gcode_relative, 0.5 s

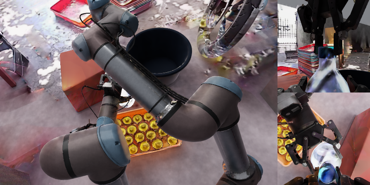R 640 45 382, 0 0 -100, 75 66 0, 34. L 643 45 316, 95 -31 1, -31 -95 0, 78. Camera -6 0 1062, 55 -3 -84, -20 -98 -9

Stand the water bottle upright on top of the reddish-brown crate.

T1 G91 G1 X-0.3 Y-0.3 Z1.4 A0.1 B0.0 C0.5 S75.2
T2 G91 G1 X-0.3 Y-0.3 Z0.3 A0.0 B0.0 C0.0 S39.5
